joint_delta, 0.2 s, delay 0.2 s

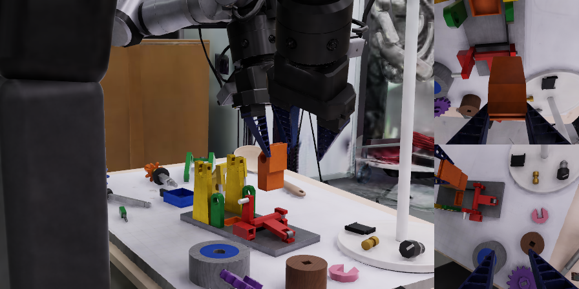R joints -6 -93 39 -136 -58 29 -55, 249 -226 203, 33 42 -84, 40 -87 -28, 43. L joints -44 21 -44 -96 46 86 -70, 328 -33 153, 4 -27 -96, 99 16 0, 40. Camera -261 -909 385, 47 86 -21, 88 -48 0

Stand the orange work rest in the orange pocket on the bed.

L548533496419485514463460
